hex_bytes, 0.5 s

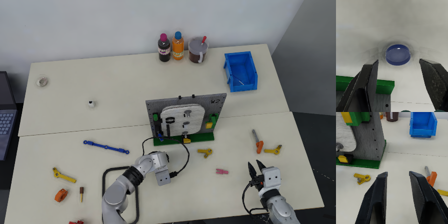R 268 838 215, -23 33 92, 97 1 24, 24. L -65 994 272, -9 96 27, -95 -1 -30, 46. Camera 1017, -2 90 44, 100 2 0

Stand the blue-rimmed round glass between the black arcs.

800800800800800800B3F8087F28348008008006F6
